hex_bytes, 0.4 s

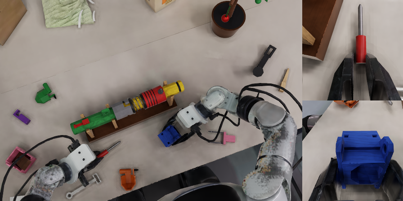R 55 926 182, -73 46 -51, -58 0 82, 40. L -143 930 126, 61 66 43, 57 0 -82, 12. Camera 940, 0 96 30, 100 0 0

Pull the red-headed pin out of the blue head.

84180380581782F7CFFFF85A7E97F97FE855830FFF
